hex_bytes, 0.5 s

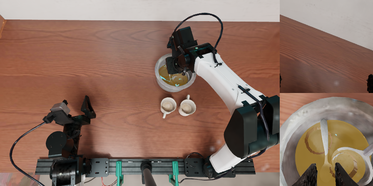R 153 660 346, -9 94 33, 98 2 20, 22. L -234 614 177, -3 15 99, 94 -34 8, 95. Camera 785, 1 95 32, 100 -1 0

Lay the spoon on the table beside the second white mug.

8047FE8027F9804800C6580080080080080080001C
